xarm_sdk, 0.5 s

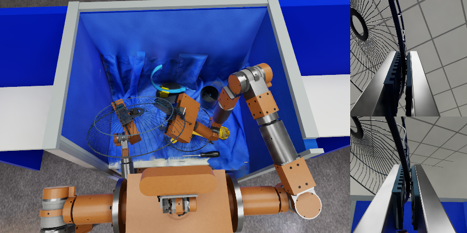R 317 45 571, 24 72 66, 94 -33 1, 5. L 308 172 560, 4 -4 100, 90 43 -2, 5. Camera -2 7 1238, 37 -2 -93, -5 -100 0
right.set_servo_cartesian([316.5, 44.8, 570.7, 1.2, -48.9, -110.1])
right.set_gripper_position(49)
left.set_servo_cartesian([307.5, 172.0, 560.2, -0.9, 2.8, -64.4])
left.set_gripper_position(46)

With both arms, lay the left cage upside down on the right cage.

right.set_servo_cartesian([311.8, 30.4, 595.5, 11.9, -45.2, -116.4])
right.set_gripper_position(0)
left.set_servo_cartesian([302.0, 157.0, 585.2, 6.8, -0.6, -62.8])
left.set_gripper_position(0)
